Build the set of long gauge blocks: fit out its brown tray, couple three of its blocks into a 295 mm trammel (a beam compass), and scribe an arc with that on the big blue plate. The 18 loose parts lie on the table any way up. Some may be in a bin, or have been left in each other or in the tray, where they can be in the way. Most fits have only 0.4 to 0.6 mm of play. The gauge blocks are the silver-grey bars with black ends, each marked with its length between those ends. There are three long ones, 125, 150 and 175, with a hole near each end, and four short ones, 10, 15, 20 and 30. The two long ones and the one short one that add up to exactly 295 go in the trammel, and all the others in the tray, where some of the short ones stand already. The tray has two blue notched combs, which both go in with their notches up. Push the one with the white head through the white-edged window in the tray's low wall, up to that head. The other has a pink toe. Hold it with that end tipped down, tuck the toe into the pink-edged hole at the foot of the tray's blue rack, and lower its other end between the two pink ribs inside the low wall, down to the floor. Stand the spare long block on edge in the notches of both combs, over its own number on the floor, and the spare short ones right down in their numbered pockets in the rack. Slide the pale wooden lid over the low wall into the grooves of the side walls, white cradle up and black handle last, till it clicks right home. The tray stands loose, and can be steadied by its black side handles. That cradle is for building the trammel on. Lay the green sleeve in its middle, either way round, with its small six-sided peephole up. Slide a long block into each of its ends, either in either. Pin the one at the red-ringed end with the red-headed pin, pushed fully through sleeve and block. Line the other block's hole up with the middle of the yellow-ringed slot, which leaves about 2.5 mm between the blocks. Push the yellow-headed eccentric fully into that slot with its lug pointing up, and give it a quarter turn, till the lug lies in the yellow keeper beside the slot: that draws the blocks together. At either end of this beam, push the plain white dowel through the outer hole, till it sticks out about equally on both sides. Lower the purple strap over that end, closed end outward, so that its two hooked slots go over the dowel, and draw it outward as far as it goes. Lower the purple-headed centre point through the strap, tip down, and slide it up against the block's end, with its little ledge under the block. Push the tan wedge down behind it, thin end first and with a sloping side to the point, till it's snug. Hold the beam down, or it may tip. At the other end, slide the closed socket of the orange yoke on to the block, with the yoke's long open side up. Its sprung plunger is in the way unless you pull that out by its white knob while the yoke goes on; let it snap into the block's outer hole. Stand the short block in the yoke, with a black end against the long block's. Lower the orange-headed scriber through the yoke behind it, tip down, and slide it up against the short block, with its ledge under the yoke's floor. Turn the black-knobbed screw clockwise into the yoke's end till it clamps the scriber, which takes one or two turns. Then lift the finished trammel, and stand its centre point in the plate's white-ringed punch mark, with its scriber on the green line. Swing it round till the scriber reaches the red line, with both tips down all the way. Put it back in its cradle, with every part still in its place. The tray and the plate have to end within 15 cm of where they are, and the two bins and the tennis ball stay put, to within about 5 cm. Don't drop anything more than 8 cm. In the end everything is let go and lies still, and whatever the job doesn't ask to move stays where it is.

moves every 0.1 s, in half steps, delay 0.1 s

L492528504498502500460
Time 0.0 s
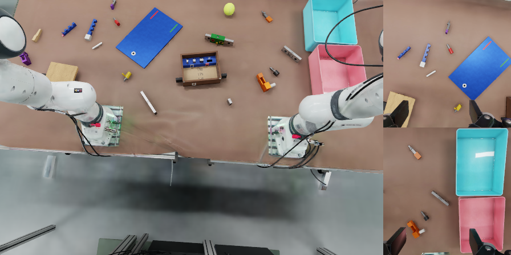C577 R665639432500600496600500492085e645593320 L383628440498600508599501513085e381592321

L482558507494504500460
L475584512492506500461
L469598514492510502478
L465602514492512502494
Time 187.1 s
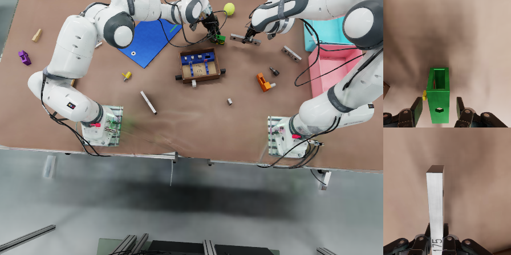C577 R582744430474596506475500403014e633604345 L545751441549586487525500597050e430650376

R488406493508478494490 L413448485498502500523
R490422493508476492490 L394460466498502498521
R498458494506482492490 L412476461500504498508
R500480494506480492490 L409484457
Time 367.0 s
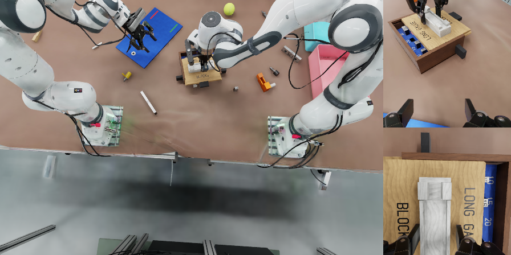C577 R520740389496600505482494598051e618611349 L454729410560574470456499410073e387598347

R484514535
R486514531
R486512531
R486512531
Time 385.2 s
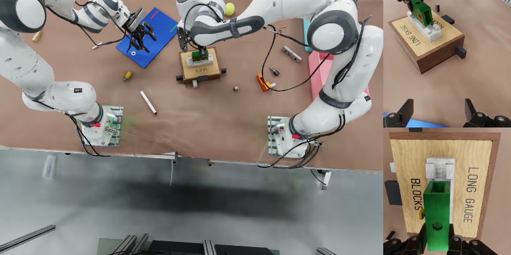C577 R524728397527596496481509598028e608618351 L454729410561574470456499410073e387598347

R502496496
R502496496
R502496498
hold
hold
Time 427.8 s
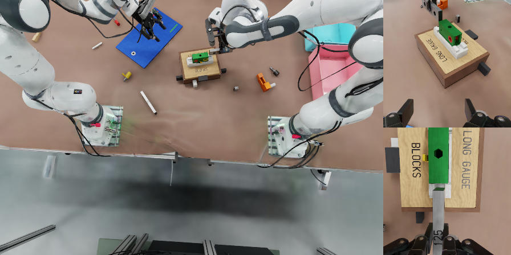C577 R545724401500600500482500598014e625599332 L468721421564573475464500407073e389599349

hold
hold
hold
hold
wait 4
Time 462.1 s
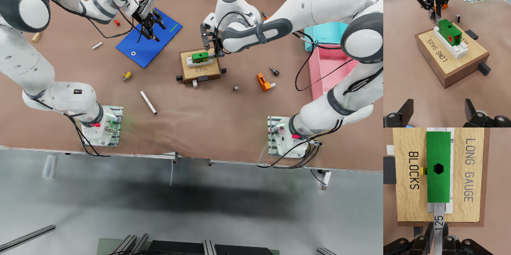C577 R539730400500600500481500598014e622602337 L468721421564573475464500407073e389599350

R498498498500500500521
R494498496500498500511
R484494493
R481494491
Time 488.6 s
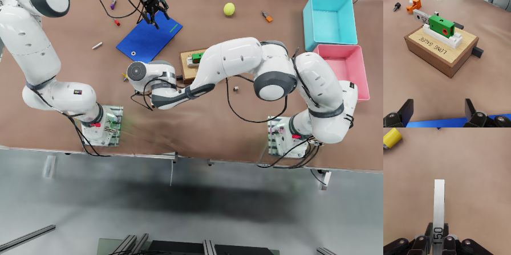C577 R453742348493598516597503523014e571642327 L470721438551572454434498425073e389615373

R551468555498554498490 L496496498506508502500
R551468555500554498490 L496498498504506502500
R551468555500554498490 L496498498
R551468555500554496490 L496498498
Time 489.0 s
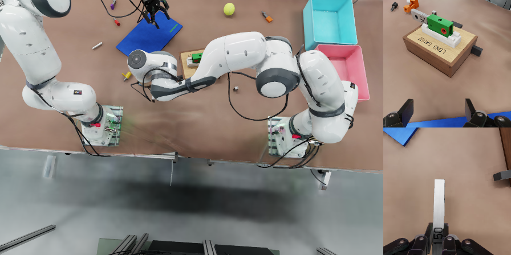C577 R458739355498599514600502495014e573639329 L470721438549573453432499427073e390616373

R551468555502554496490 L496498498
R551468557502554496490 L496498498
R547468557504554496490 L498498496
R546468557504554496490 L498498496
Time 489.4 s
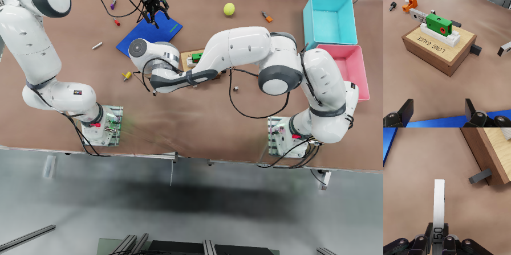C577 R465736362505599512595499468014e574637330 L470721438549574453431499427073e390616373

R544468560504554496490
R542466560506556496490
R540466562506556496490 L500502496
R538466562508556496490 L500502496
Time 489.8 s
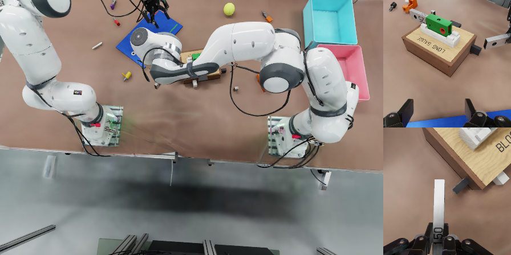C577 R472733368511599509582496443014e576636332 L469720438549574453431499427073e390615373

R538466562508554496490 L500502496
R538466562510556495490 L500502496
R538466562510556495490
R538466562510556495490
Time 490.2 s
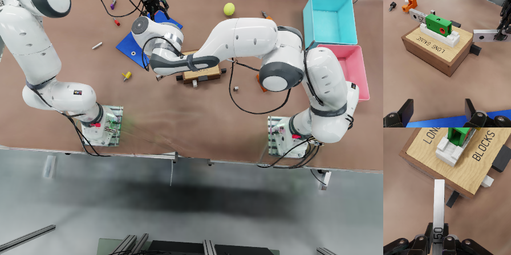C577 R478729375517598507563495423014e576636333 L469721438549574453431499427073e390615373

R536466562510552495490
R525472551510540495490
R521476545510534495490
R516480541510532497490
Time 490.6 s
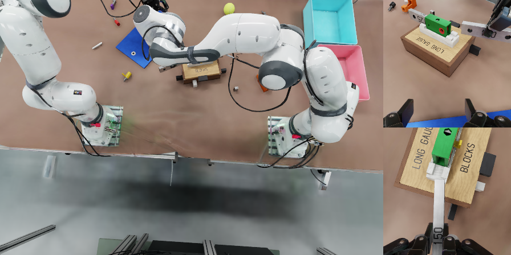C577 R483726381521598505543495410014e577636334 L469721437549574453431499427073e390615372

R514484539510530497490
R512488539508528498490
R506492534508520498490
R504498532506516500490
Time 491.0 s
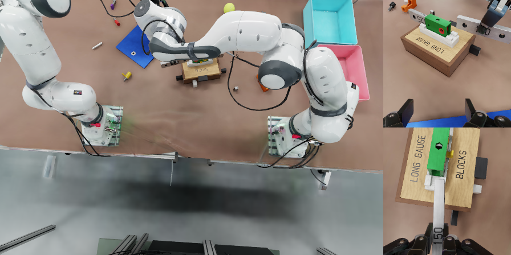C577 R486723383524597504530496405014e577636335 L469721437548574453431499427073e390615372

R502506532508514500490
R504510532508516500490
R506512534508518500490
R504510532508516500490
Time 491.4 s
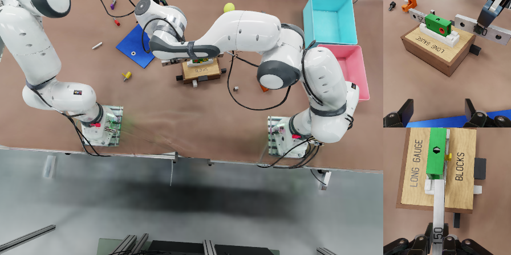C577 R487724385525597503524497403014e577637336 L469721437549574453431499427073e390615372

R500504528506512500490
R498500526506508500490
R495498522506504500490
R495496522506504502490
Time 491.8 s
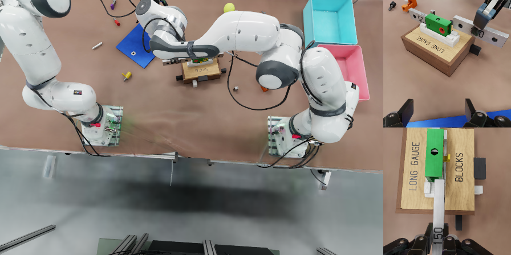C577 R488725386526596503520498402014e577638336 L469721438549574453431499427073e390615372

R495498522506504502490
R497498520
R495500514
R494500506
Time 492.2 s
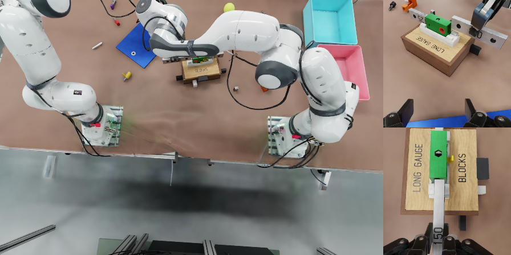C577 R488725388526597504518499402014e576638336 L469721438549574453431499427073e390615372

R494502500
R496502498
hold
hold
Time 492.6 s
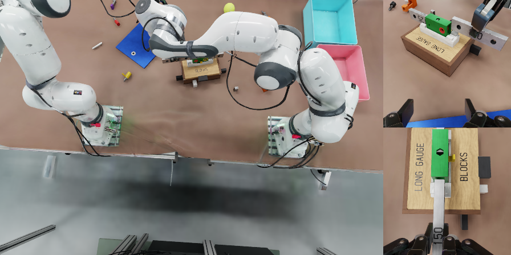C577 R487725388526596505518500402014e576639336 L469721438549574453431499427073e390615372

hold
hold
hold
hold
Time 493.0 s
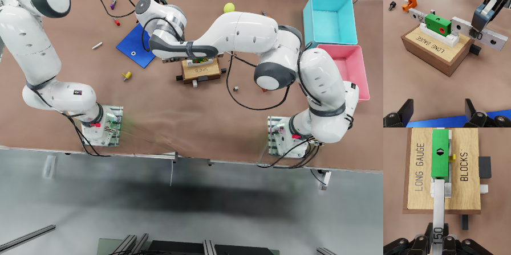C577 R487725389526596505518501402014e576639336 L469721438549574453431499427073e390615372

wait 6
R504506498
R506512498498498500490
R506518498
R508522498
R508524496496498498490
R508524496
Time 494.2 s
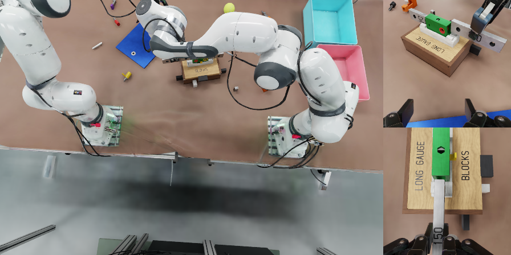C577 R487727389525597505518501402014e576639336 L469721438549574453431499427073e390615372

R506518496
R504514496
R504508496
R504504496
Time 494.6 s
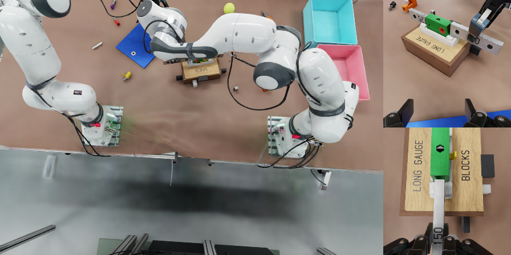C577 R488729389526596505518500402014e576640337 L469721438549574453431499427073e390615372

R504504496
R504504496
R504502496
R504502496
R502498496
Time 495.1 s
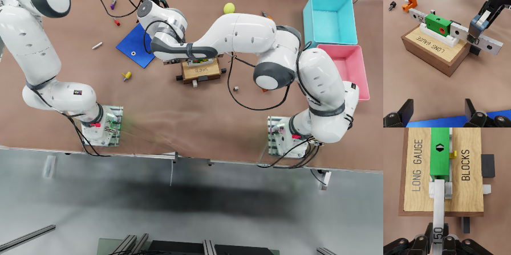C577 R488730389526596504518499402014e576640337 L469721438549574453432499427073e390615372

R502498498
R502496498
R502496498
R502496498
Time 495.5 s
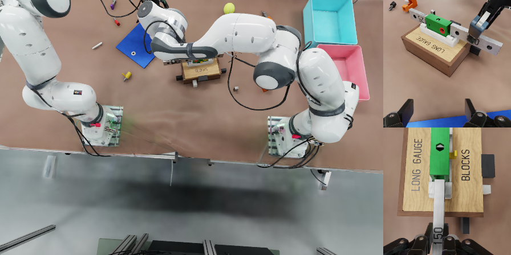C577 R488730389526596504519499402014e576640337 L469721438549574453432499427073e390615372

R502496498
R502496500
hold
hold
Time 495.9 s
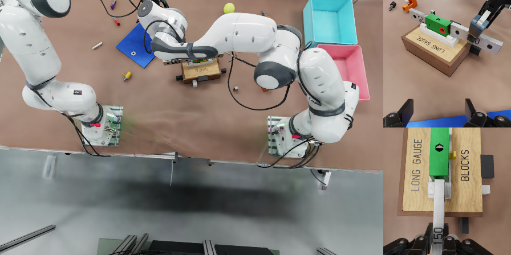C577 R488730389526596504519499402014e576640337 L469721438549574453432499427073e390615372

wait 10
R498504500
R500508500
R500512500
R500514502
R500516502
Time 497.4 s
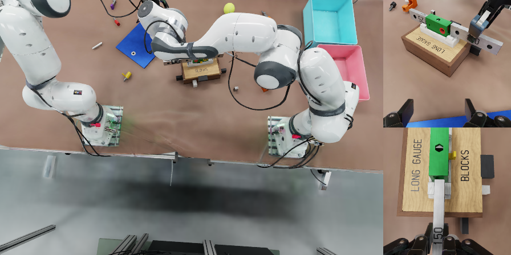C577 R489730388526597504519499402014e576639337 L469721437549574453432499427073e390615372

R500516502
R500516502
R500514502
R500512500
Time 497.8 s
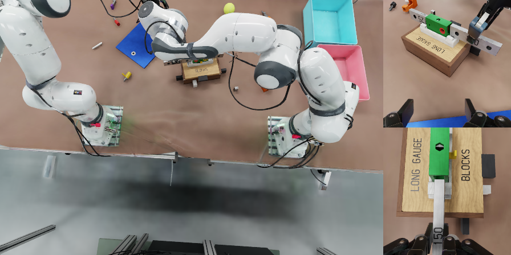C577 R489731389526597504519499402014e576639337 L469721437549574453432499427073e390615372

R498512500
R498510500
R498510500
R498510498
R498508498
R498506498
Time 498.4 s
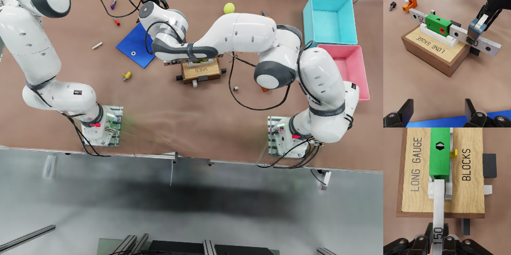C577 R489732389526597504519499402014e576640337 L469721437549574453432499427073e390615372

R498504498
hold
hold
hold
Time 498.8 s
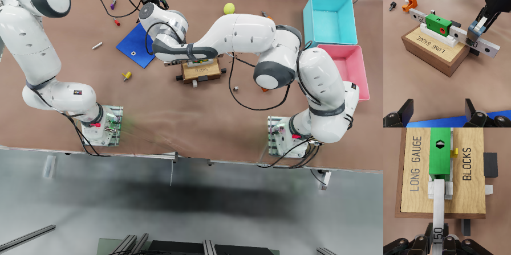C577 R489733389526597504519499402014e576640337 L469721438549574453432499427073e390615372

hold
hold
hold
hold
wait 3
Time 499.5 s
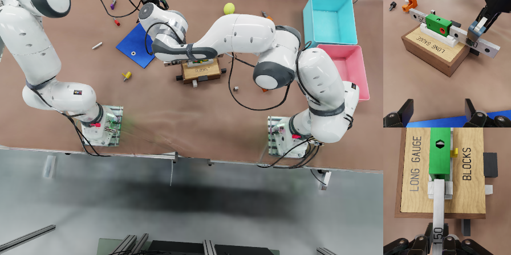C577 R489733389526596504519498402014e576641337 L469721438549574453432499427073e390615372

hold
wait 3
R506498500498500506490
R508498500499500510490
R512498501499500512490
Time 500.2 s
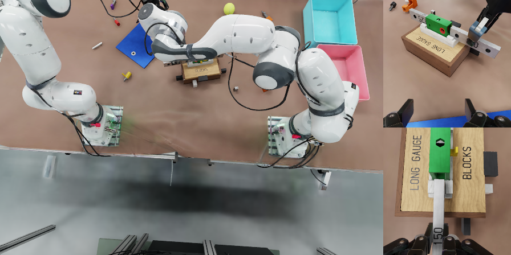C577 R488733389526597504519499402014e576641337 L469721438549574453432499427073e390615372

R518498501497502512490
R524498503497502510490
R528498502495502510490
R530498502494502508490
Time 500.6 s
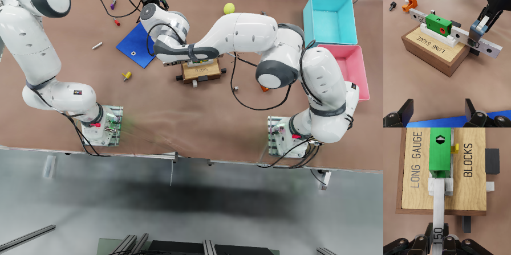C577 R488733389522597505520500402014e577637337 L469721438549574453432499427073e390615372

R532500504494502508490
R532500504494502508490
R532500504494500508490
R534502504494500508490
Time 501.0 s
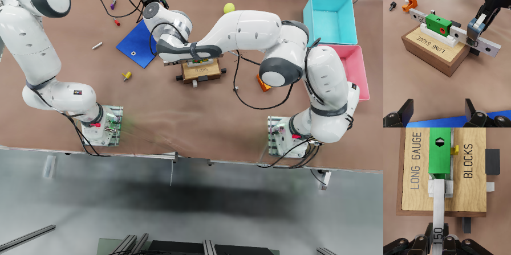C577 R488732389520598505519501402014e579634337 L469721438549574453432499427073e390615372

R534502504494500508490
R540504504494500508490e530454496
R544504505494500506490e530454494
R548504505494500504490
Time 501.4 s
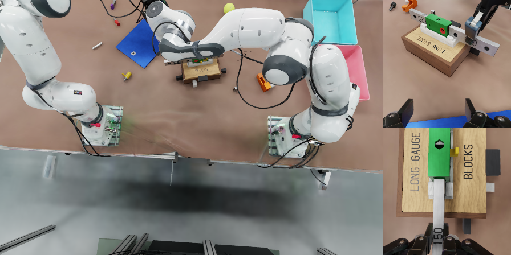C577 R489732389517598504519501402014e581632337 L469721438549574453432499427073e390615372

R551504507
R544502505
R542502503
R544502503
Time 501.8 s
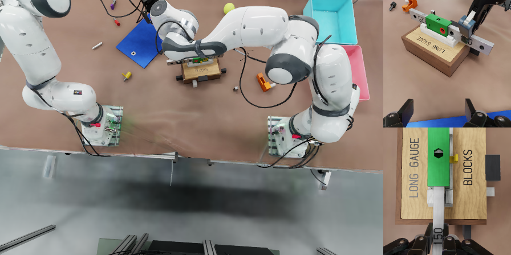C577 R493732390517598503518500402014e582629336 L469721438549574453432499427073e390615372

R544502503
R540502504
R536502504
R532502502
